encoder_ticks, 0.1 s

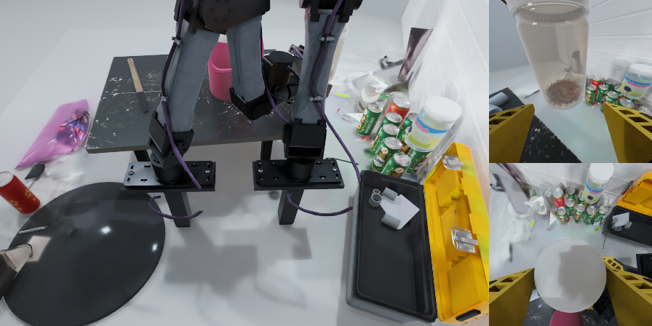R joints -5 104 102 -87 29 86, 326 -255 426, -2 -49 -87, -100 2 1, 87. L joints -57 115 32 75 -11 1, 270 -218 310, 68 -72 -13, -73 -68 -4, 93. Camera -409 2 749, 64 -4 -76, -4 -100 2
1996,3227,3206,1058,2381,3030,87,1394,3352,2412,2901,1927,2056,93

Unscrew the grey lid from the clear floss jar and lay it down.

1998,3217,3210,1052,2388,3031,77,1393,3332,2403,2926,1909,2042,93
